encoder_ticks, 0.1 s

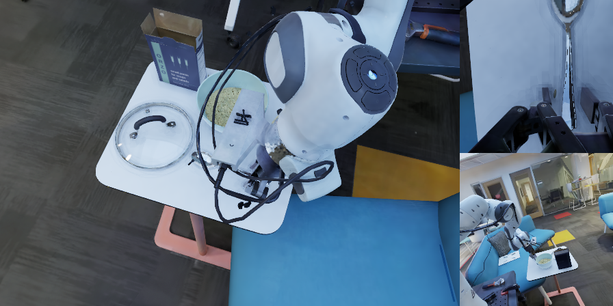R joints 33 65 23 -94 -71 145 -60, 396 500 16, 28 -6 -96, -27 -96 -2, 35. Camera 429 732 573, 3 -45 -89, -100 -7 1
2420,2787,2305,983,1240,3703,1366,35

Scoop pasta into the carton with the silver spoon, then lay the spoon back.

2337,2814,2370,1002,1332,3694,1209,35
